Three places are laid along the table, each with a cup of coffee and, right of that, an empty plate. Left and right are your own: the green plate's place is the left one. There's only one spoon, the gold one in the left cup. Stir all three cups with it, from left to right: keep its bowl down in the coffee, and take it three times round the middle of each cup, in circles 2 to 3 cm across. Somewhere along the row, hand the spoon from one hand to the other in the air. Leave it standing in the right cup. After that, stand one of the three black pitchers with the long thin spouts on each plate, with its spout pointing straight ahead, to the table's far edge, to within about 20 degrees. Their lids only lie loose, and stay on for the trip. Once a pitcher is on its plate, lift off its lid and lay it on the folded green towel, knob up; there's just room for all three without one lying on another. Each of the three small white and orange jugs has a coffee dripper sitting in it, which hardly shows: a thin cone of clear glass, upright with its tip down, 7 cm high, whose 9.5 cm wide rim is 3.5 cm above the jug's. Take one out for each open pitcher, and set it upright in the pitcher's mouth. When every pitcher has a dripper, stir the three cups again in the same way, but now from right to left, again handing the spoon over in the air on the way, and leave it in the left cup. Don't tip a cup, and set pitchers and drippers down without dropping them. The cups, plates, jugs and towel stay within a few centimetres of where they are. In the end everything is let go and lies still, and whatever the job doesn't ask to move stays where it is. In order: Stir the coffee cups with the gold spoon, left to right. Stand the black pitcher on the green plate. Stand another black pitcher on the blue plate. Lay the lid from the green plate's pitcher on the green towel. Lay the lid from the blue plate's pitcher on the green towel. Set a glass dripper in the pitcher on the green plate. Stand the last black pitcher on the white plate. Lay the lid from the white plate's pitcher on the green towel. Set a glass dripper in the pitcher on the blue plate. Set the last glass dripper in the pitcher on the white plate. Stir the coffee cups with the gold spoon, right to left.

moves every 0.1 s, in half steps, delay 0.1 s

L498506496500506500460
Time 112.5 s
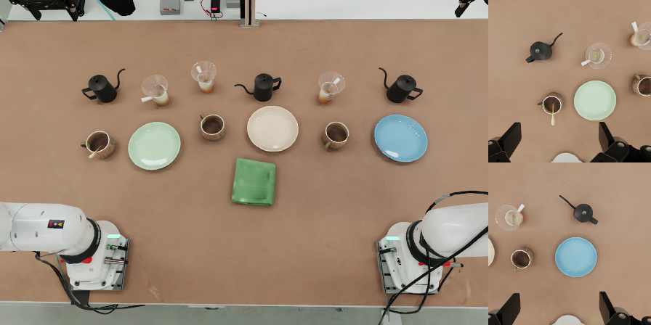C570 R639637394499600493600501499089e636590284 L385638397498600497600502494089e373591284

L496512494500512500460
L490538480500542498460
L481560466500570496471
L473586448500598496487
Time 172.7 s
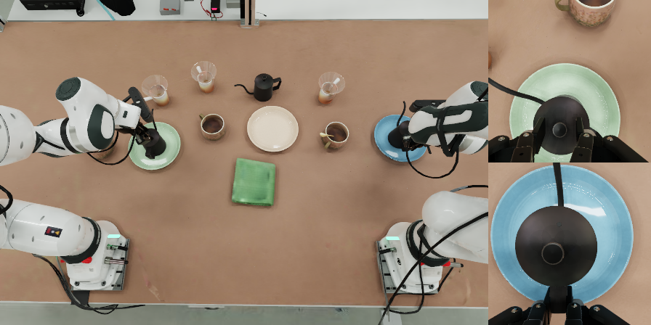C570 R648744353500600500600500500018e630590280 L413733364521597512550500413040e375590274

R498500498500500500522 L500500500500500500460
R500500498500500500522 L500500500500500500461
R500500498500500500512 L500500500500500500477
R504496498 L500500500500500500484
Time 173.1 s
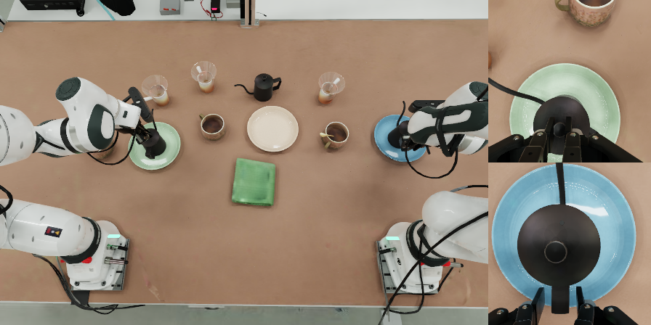C570 R647745353500600500600500500040e630590280 L413733364521597512550500413017e375590274

R504494498 L500500500500500500484
R504494500 L500500500500500500484
R504494500
R504494500
R504494498
R504494498
R504492498
R504490498
R502456498 L500498500
R502424498 L500496500
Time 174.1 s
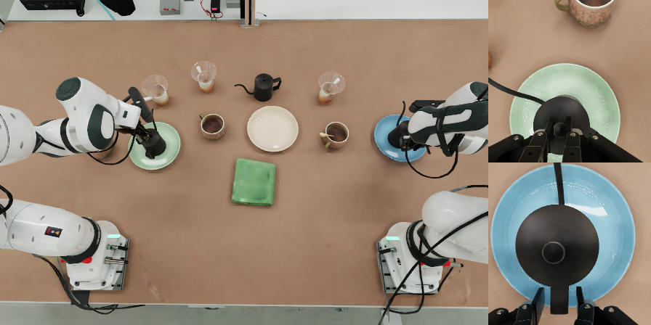C570 R648744353499600500600501499040e630590279 L413733364521597512550500413017e375590274

R500392500500488500500 L508472496500506500490
R498370502502480502500 L518450492500510500490
R496390512508450506500 L558450473500530500490
R496420522512426512500 L593454459500550502490
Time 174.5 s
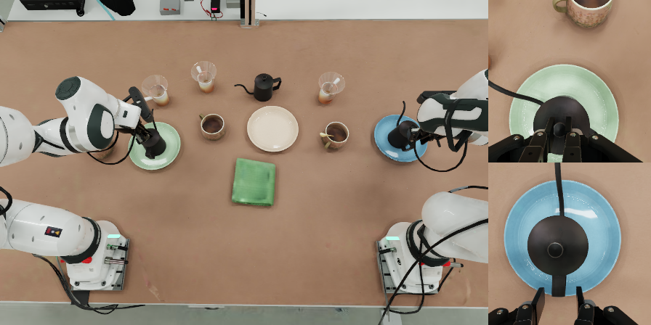C570 R649732355499600501600501504040e626590268 L415731363522597512548500412017e375590272

R496458532516402516500 L631476440500568502490
R497484540518388518500 L657498430500580502490
R495502548520384518500 L669514423498586502490
R495514554522386516500 L675528425496588502490
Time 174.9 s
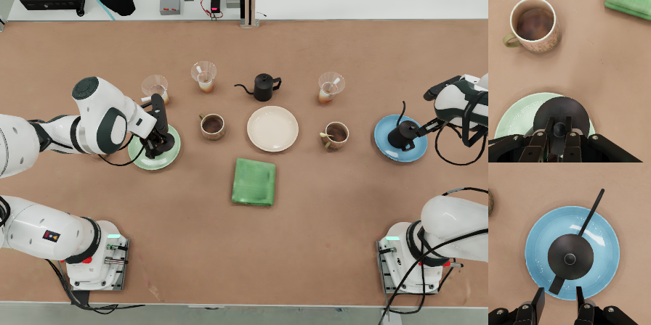C570 R649722360491599509586504551040e627591260 L432728355524597506516503401017e375591270

R491538552518410510500 L677538427492590502490
R491558546514434506500 L679542431492590502490
R489568534506462502500 L679544435492590502490
R488568524500478500500 L681544435492590502490
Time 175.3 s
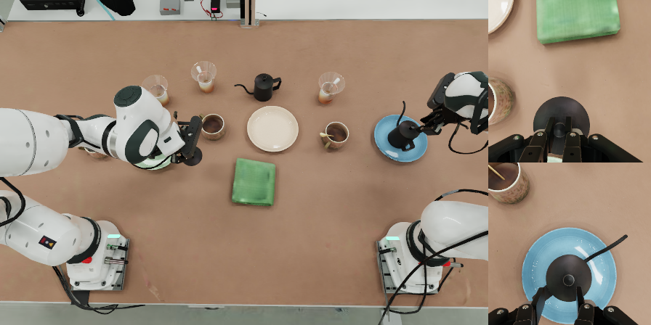C570 R649724366480597514556499583040e634590265 L456731343523597496470503405017e381591279

R492554518498488500500 L681544435492590502490
R494540514498494500500 L681544433492590502490
R498526512 L665542440492580502490
R500518510 L649540448494572502490
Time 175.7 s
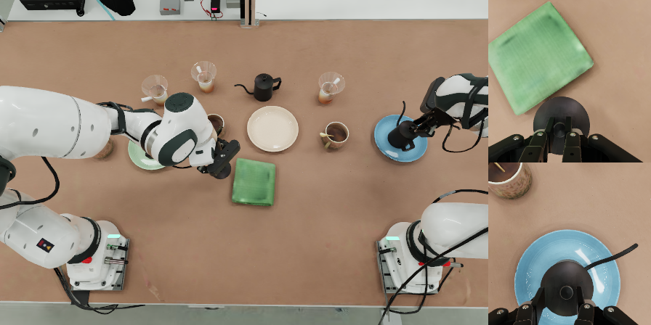C570 R647730367479597513551499586040e636589273 L481736332518597486431503428017e392595293

R500516508 L608542468494550502490
R500514508 L570542483494532504490
R500514506 L536540497496516504490
R500512504 L516538504498510504490
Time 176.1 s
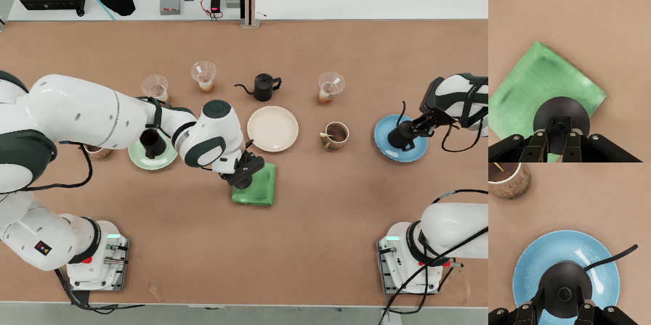C570 R647731368479597513551499586040e636589274 L497742325515597480415502447017e402602304

R500508504 L508530508500506504490
R500504502 L506522508
L508516510
L510512510
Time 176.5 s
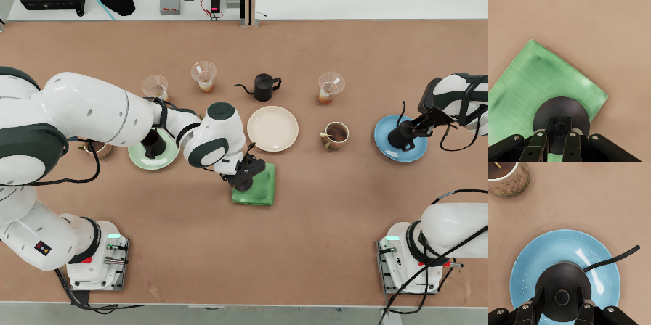C570 R647733368479597512550500586040e637590277 L497746325513597478414500450017e404604307

R500496498 L512508510
R498496498 L512508508
R498496498 L512508508
R498496498 L512508508
R498496498 L512506508
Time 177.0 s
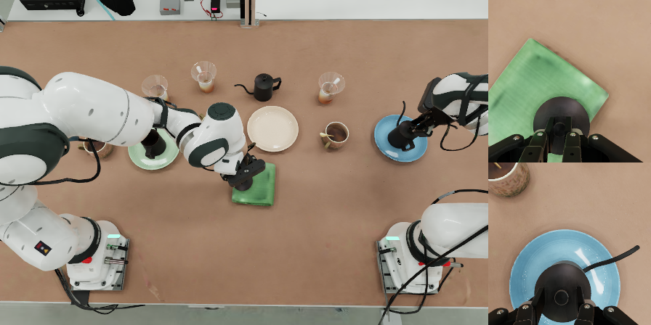C570 R647733368479597512550500586040e637590277 L497746325513597479413500450017e405605308

R498496498 L508506504
R498496498 L504504502
R498496498
R500496498
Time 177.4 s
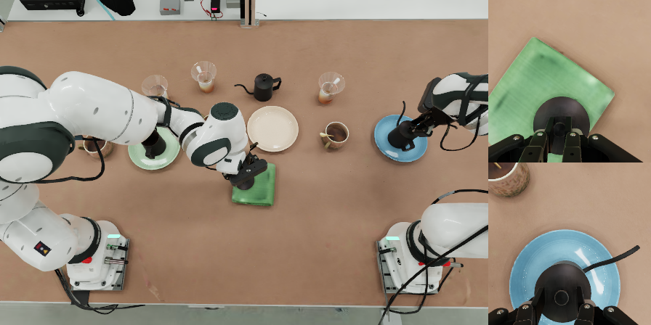C570 R647733368479597512550500586040e637590277 L498747326513597479413501451017e406606309

R500496498
R500496498
R500496498
R500496498
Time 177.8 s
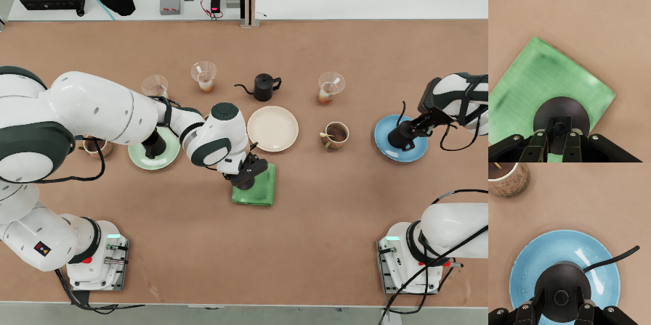C570 R647733369479597512550500586040e637590277 L499747326513597479413501450017e406606309

R500498496
R500500496
R500500494
R500502494
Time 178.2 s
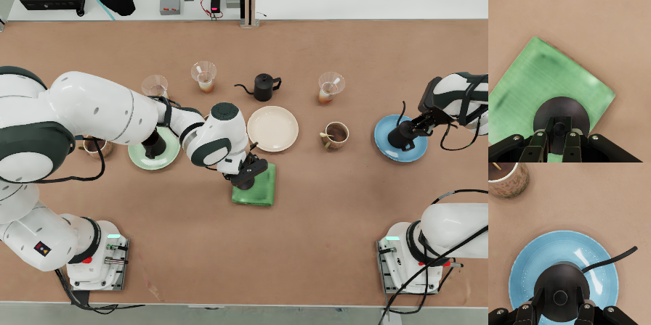C570 R647732369479597513550499586040e637590277 L499747326513597479413500450016e406606309

R500502494
R500502496
R500500496
hold
hold
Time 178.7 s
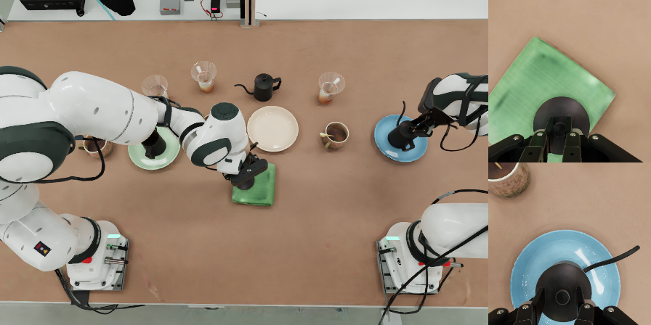C570 R647732368479597512550500586040e637590277 L499747326512597479413500450017e406606309

hold
hold
hold
hold
R500500500498500500460 L498498500500500500518
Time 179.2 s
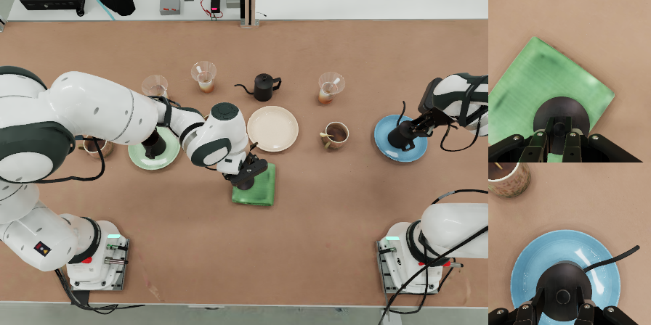C570 R647732368479597513550500586040e637590276 L498747326512597479413500450017e406606309

R500500500498500500460 L498498500500500500518
R500500500498500500462 L498498500500500500518
R500500500498500500479 L500498500500500500510
R500500500498500500484
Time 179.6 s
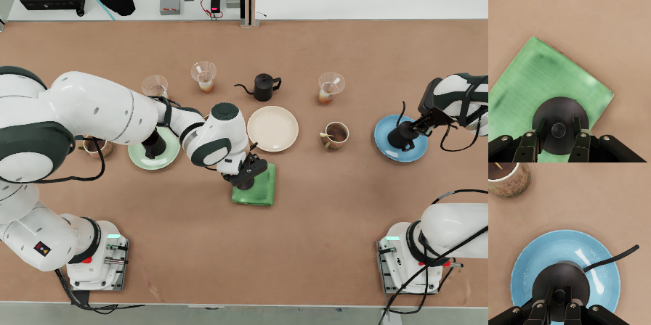C570 R647732368479597513550500586016e637590276 L498747326512597479413500450035e406606309

R500500500498500500484
R500500500498500500484
hold
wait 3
L500496500
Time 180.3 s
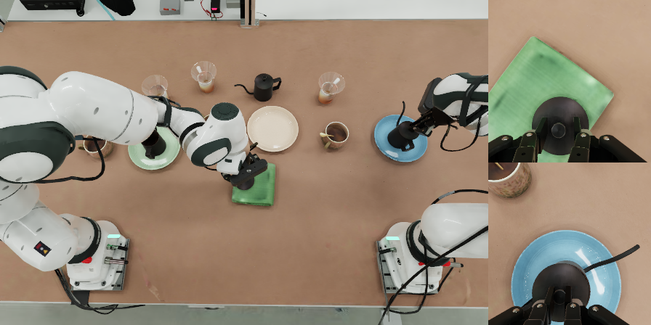C570 R647732368479597512550500586016e637590276 L498747326512597479413500450034e406606309

L500492500
R502500502 L496460506500496502500
R502496502 L492428510500494502500
R492474498500496498490 L467400537504474512500
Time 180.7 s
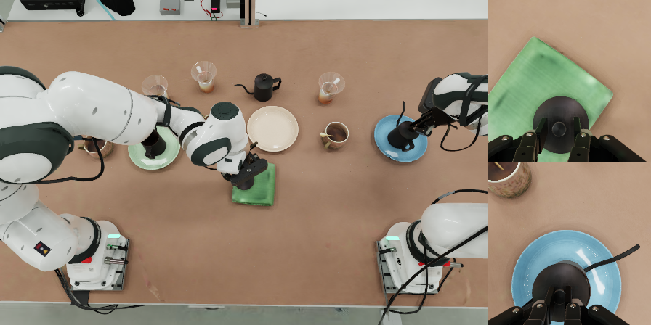C570 R647732368479597512550500586016e637589276 L498746326511597479413499450034e405605307

R484452494500492498490 L443384565508454520500
R444450479502480500490 L413400597514430528500
R407454465504470500490 L392424622520416532500
R367476446506458500490 L380448634524406532500
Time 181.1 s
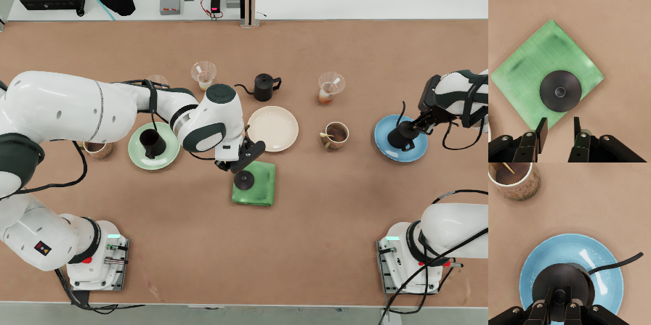C570 R643728367478597509545502589016e636589272 L490731336505599486429494430034e398599300

R341498428506448498490 L376466634526404532500
R327514419506442500490 L376476632530404528500
R325520417506440502490 L378476630534404525500
R325520423506440504490 L382472630538406521500
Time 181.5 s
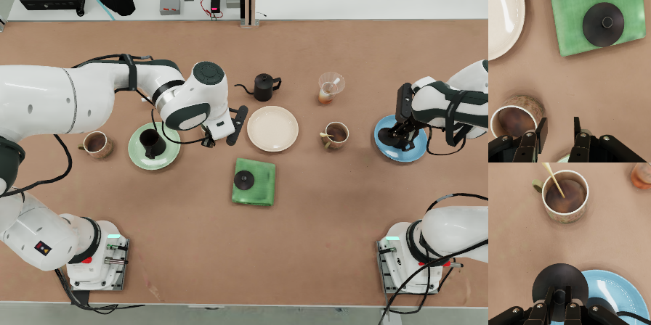C570 R621727358478598502522503598016e634590263 L470724357491600502473499404034e392596296

R329518427508440506490 L384468630542408517500
R329520431508440506490 L382476636546410513500
R329520433508442506490 L378486642548412509500
R329524435508442506490 L370508648550412505500
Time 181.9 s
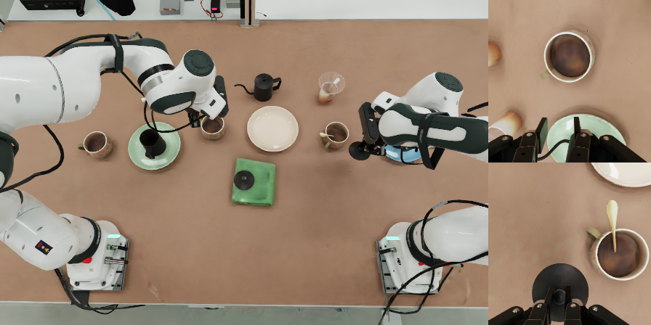C570 R595729346478597495492503600016e634590261 L451719378476595518521523405034e389595297

R327530437506440506490 L366526654552412501500
R323536441504440506490 L388540634544424497500
R317538443500440506490 L418548611536440493500
R313542445498442508490 L463546575522464494500
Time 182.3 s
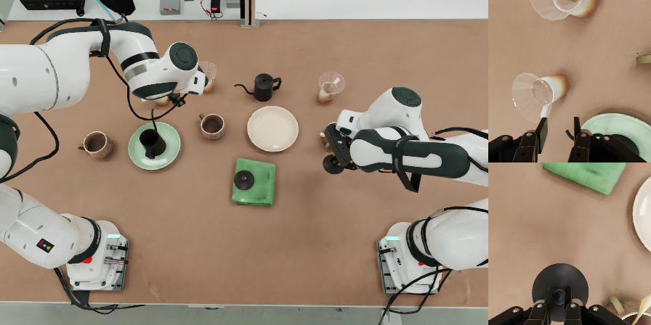C570 R572730334481598491462501593016e632590263 L428718398463588530557547433034e388596301

R309544445498440508490 L495536546512482494500
R309546445498440508490 L514528528504494496500
R309546443498440506490 L518520520
R311546443498440504490 L518518518
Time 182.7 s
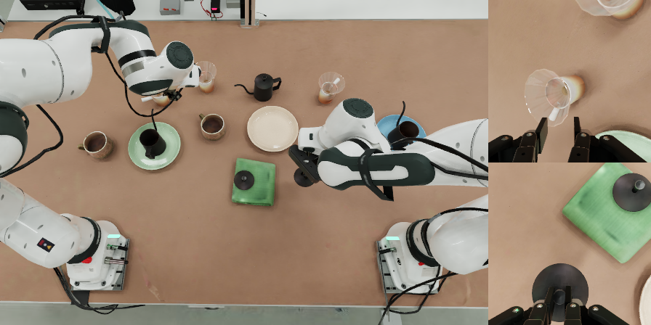C570 R546733324483598486437501578016e623591274 L424721404460586532566551445034e388597304

R311546441496442504490 L516520516
R335548448496454504490 L516522514
R363548456494464504490 L514522514
R410552471494478504490 L510518510
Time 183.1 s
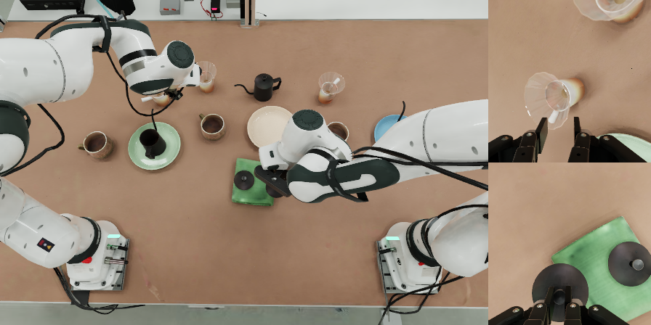C570 R523736316488598483417500556016e612595287 L425722405461586532566551445034e389598305

R444552483494488504490 L506510508
R468550488496494502490 L502502504
R476546492 L500496502
R478540494 L498494498
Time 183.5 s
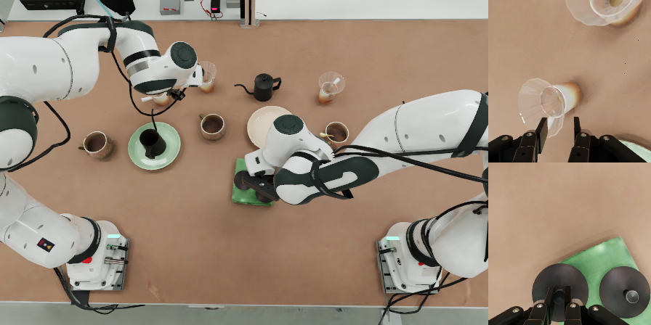C570 R517742313490597479414502551016e605599294 L426724406461587532566550444034e390599308

R478534496 L496494498
R478528496 L496496496
R478524496 L496496496
R478520496 L498496496
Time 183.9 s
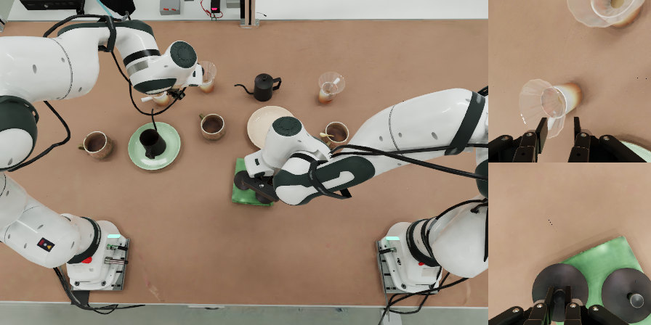C570 R517744313490597479413502550016e604600295 L426724406461587532566550444034e390599308

R478520496 L498496494
R482520496 L498496494
R486516496 L498496496
R492508498 L496496496
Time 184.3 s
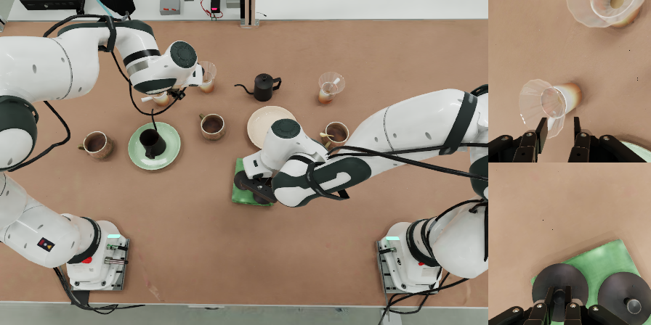C570 R514746313488597479413500550016e602601296 L426724406461587532566550444034e390599308

L496496496
R500496502 L496498494
R504496502 L496500494
R504498500 L496500494
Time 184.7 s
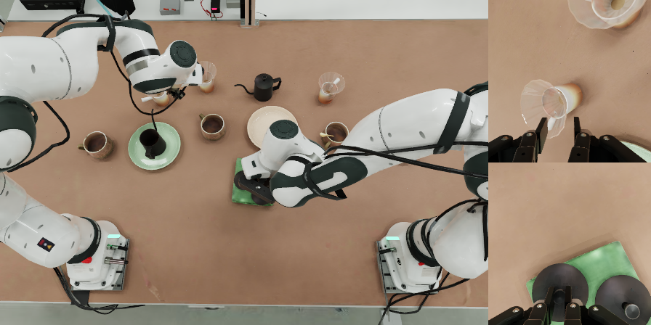C570 R513747313488597479413500550016e601602297 L426723406462587532566550444034e390599307

R504498500 L498502494
R504498500 L498500496
R504498500
R504498500
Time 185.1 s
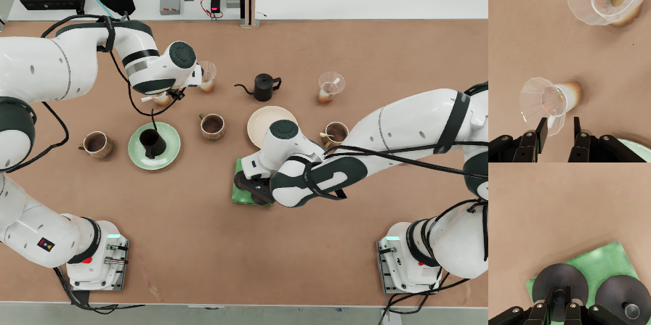C570 R513747313488597479413500550016e601602297 L426724406461587532566550444034e390599307

R504498500
R504498500
R504498500500500500530 L498508504
R504498500500500500530 L496514506
R504494500500500500530 L486534514
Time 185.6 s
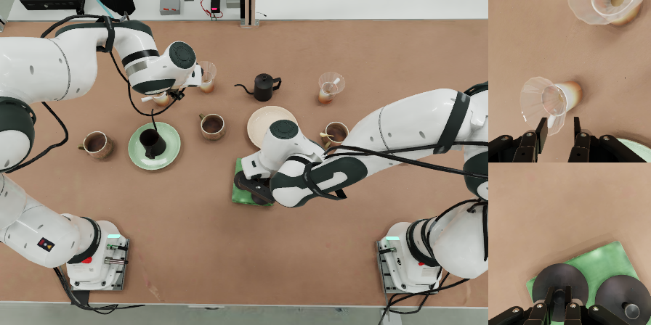C570 R513747313488597479413500550022e601602297 L425724406461586532566550444034e390599307

R504492500500500500518 L480554524
R506460506500502500505 L476568528
R506428512 L478576530
R515406550502510496500 L486566528
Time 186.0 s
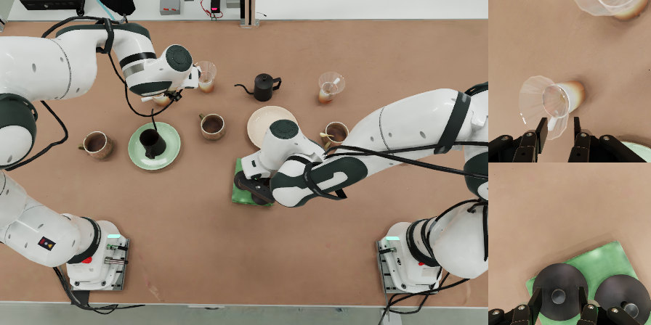C570 R513746313488597479413500550046e602601297 L422728407461586533565551444034e389600309

R521392582502518494500 L494552524
R528414624502530490500 L500534520
R532442654502536488500 L504520520
R535472672502540486500 L506514520
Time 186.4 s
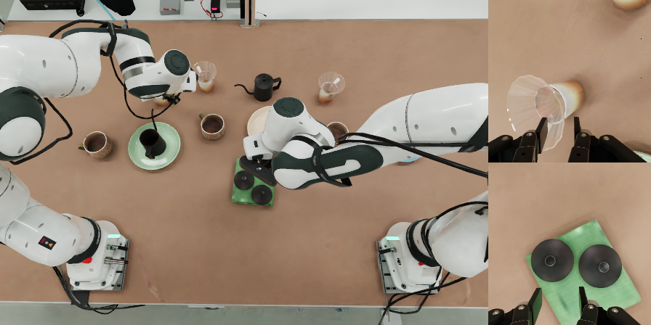C570 R516733326489598483418500558046e608598294 L420734408461587532566550443034e390602312

R531490676500540486500 L506512520
R523502676500542488500 L506512520
R515508674500542488500 L506512518
R511512676500542488500 L506512516
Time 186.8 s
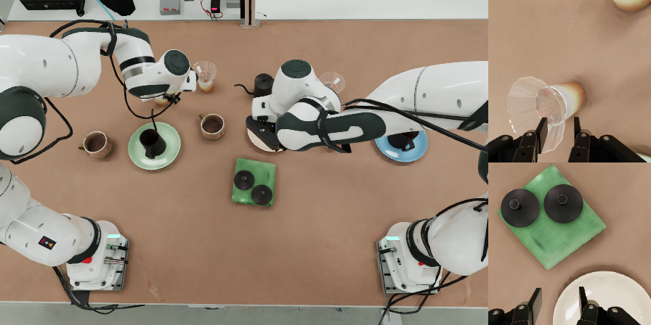C570 R523728354492599490433502574046e609599299 L420734409462587532566550444034e391602313

R511510676500542488500 L506510510
R509510680500542490500 L506504504
R511508682500542492500 L504500500
R511508684502540492500 L502494498
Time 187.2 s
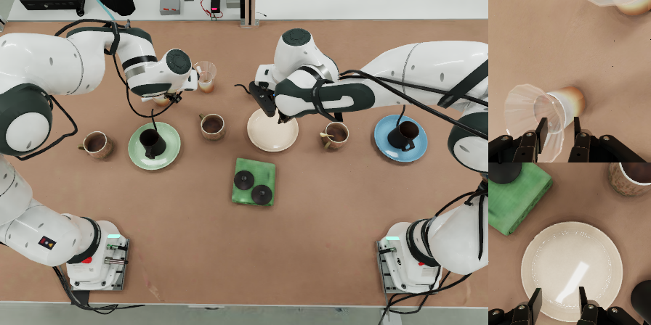C570 R528728381495600494450502587046e606605310 L420736411462587532566550444034e392603315

R511508684502540492500 L500494496
R509510680502540492500 L498494496
R507510676502540494500 L496494496
R502514644502532496500 L496494496
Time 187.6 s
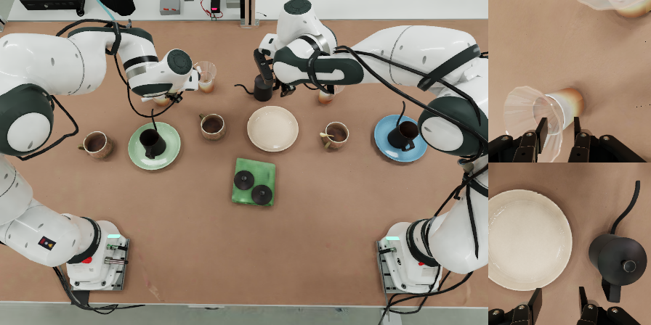C570 R532726407498600499470500595046e603615320 L421736411462587532566550444034e392604315

R498514614502524496500 L496494496
R491516568498514498500 L496494496
R487512534498508498500 L498494496
R486510514 L498496496
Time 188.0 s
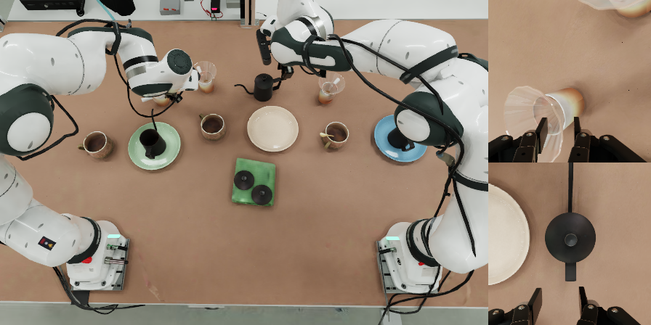C570 R534727423500600501481499598046e600625328 L421736411462587532566550444034e392604315

R490506506 L498496496
R492506500 L496496494
R492506500 L496498494
R492508500 L496500494
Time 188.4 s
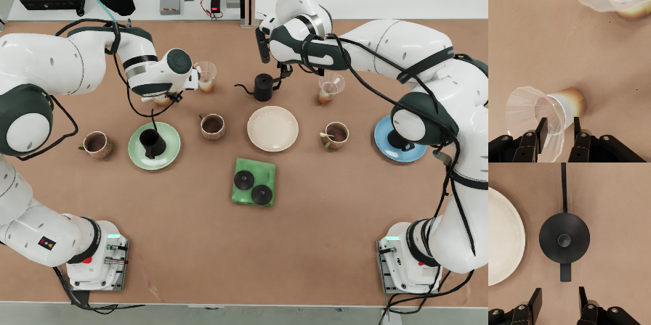C570 R534727425500600501482499598046e599627329 L421736411462587532566550444034e392603315

R492508500 L496500494
R492506500 L496502494
R496502500 L498500494
L498500496
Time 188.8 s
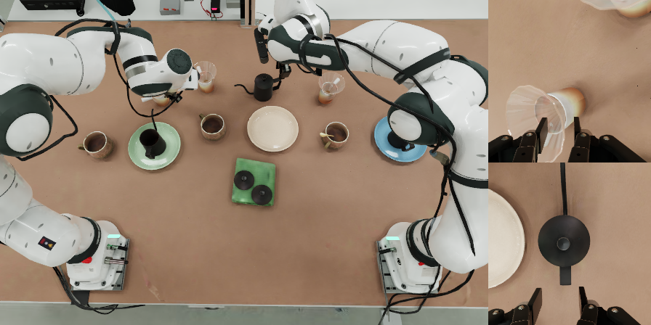C570 R533728425501600500483500598046e598628330 L421736411461587532566550444034e392603315

hold
R502496498
hold
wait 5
R502506498 L502500500500500500465
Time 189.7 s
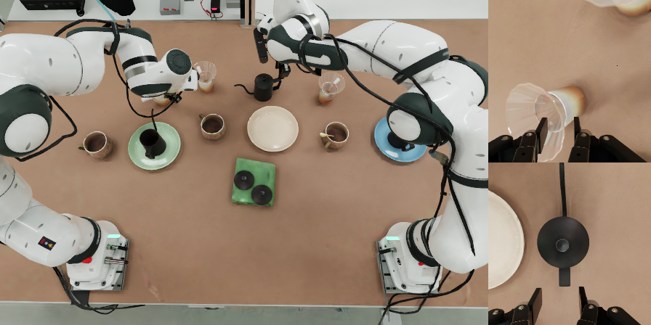C570 R532728425500600500483500598046e598629330 L420735410461587532566550444034e392603315

R504514498 L502500500500500500465
R504538500 L502500500500500500467
R504564502 L502500500500500500482
R502582504 L502498500500500500492
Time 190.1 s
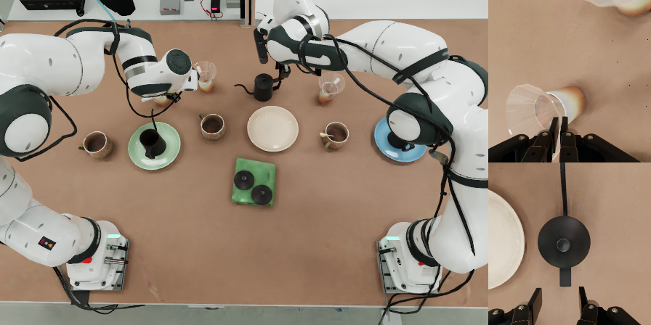C570 R533730424501600500483500598046e598629330 L420735410461587532566550444008e392603314

R500592510 L502498500500500500493
R498582510 L502464498500500500493
R498568510 L502430496
R498544510 L502390472500490500493
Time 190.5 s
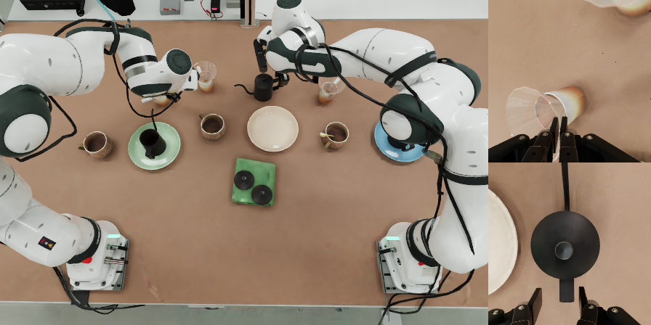C570 R533741424502600499482502598046e597633332 L420734410461586532566551445007e391602313

R498526510 L503362446498482498493
R498514512 L505378402498468498493
R498508512 L504406364498458498493
R498508512 L504452338498448498493
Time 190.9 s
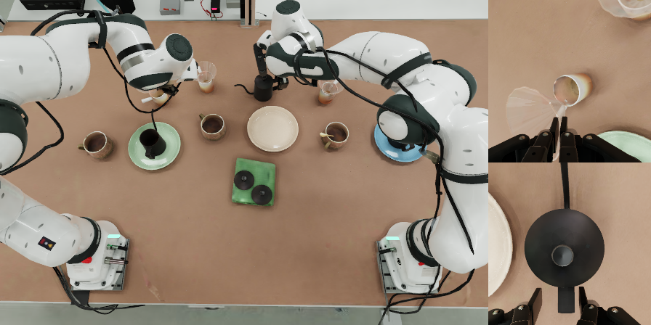C570 R533745424502600499482502598046e597635333 L421717402457586528572551453007e388597304

R498508510 L503488328500442496493
R498508510 L502516336500440496493
R498508508 L500530344500440496493
R500508504 L498530380500452496493
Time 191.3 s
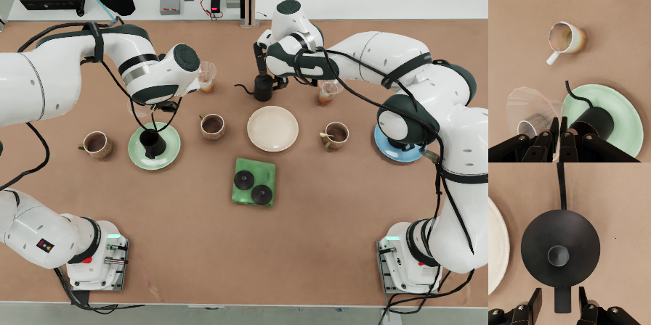C570 R533745425501600500483500598046e597635333 L422714377451586514582551475007e385593293

R500506500 L499526412500464496493
L501514450502478496493
L502504476502486496493
L506498490500492496493
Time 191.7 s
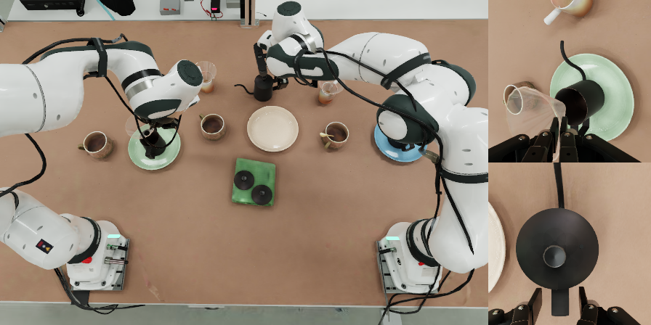C570 R533746426500600500483500598046e597636334 L421718364449586506585552490007e385593291

L508496494500494496493
L508494496500496496493
L508494496500496496493
L508494498
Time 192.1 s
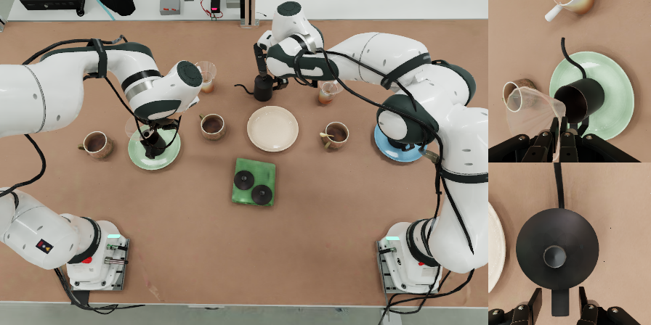C570 R533746425500600500483500598046e597636334 L421718363449586505585551491007e385593290

L506496500
L504498500
hold
hold
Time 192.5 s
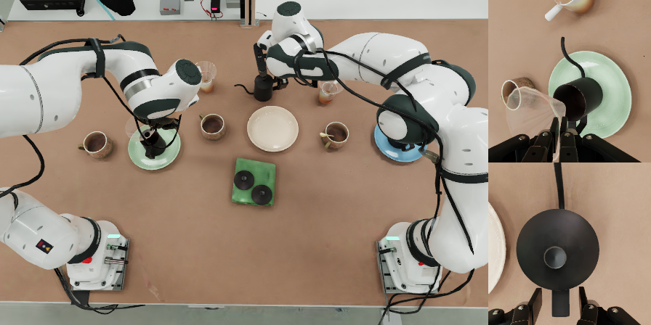C570 R533746425500600500483500598046e597636334 L421717363450586505586550492007e384593290

hold
R502498500500500500460 L502506502
R502498500500500500460 L502512502
R502498500500500500460 L502530502
R502498500500500500473 L502546502
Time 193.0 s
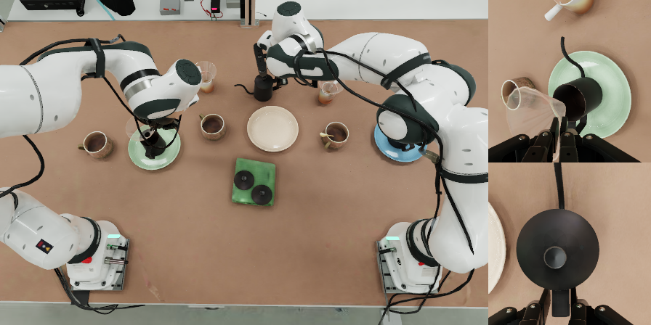C570 R533746425500600500483500598022e597636334 L422717363450586504586550492007e384593290

R502496500498500500483 L504564504
R502494500498500500483 L506576506
R502462494498504500483 L506580510
R502430488498506500490 L502578514
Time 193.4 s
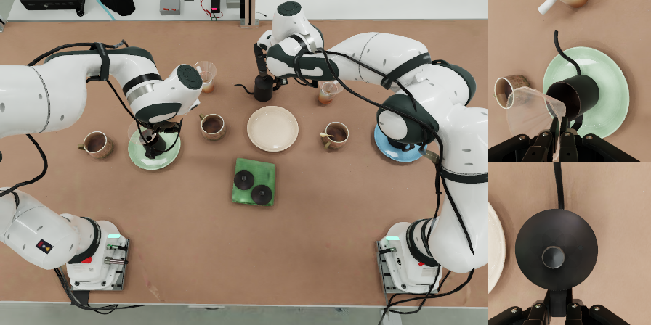C570 R533746426500600500483500599018e597635333 L422723361450587503586550493007e386593292

R507408454498530500490 L500566516
R511398420498552500490 L498556518
R514422376498578500490 L498542518
R514448344496594500490 L498530518
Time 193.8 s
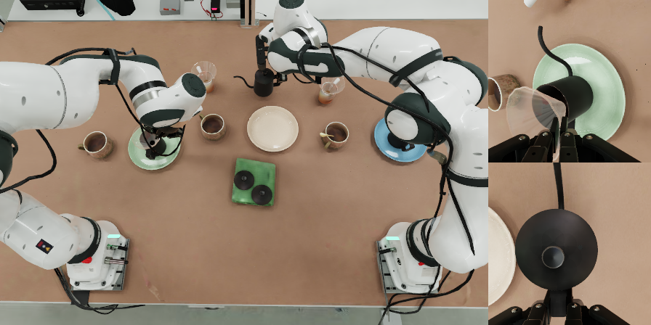C570 R533736422500600501500499600018e598628329 L422730361450586503586550493007e388595297

R507474330498604502490 L498524518
R505488328498610504490 L498520518
R500492338500614504490 L498520518
R496490348500614504490 L496520514
